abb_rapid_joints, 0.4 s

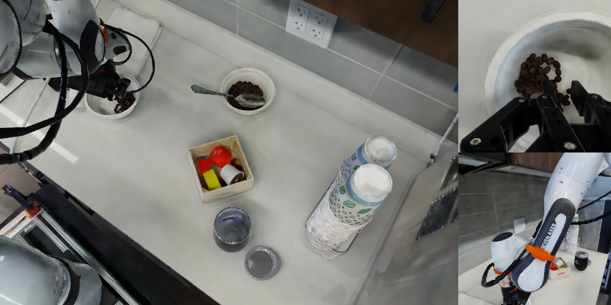R joints 22 20 14 -133 -11 152 23, 415 305 41, -1 -2 -100, -36 93 -2, 24. Camera 170 -318 852, 35 29 -89, 64 -76 0
MoveAbsJ [21.7,19.9,13.9,-133.2,-11.0,151.8,23.0], vmax, fine, tool0;
g_MoveTo 24.0;

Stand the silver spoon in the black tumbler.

MoveAbsJ [19.9,15.8,14.1,-126.8,-23.3,134.7,-2.1], vmax, fine, tool0;
g_MoveTo 32.2;
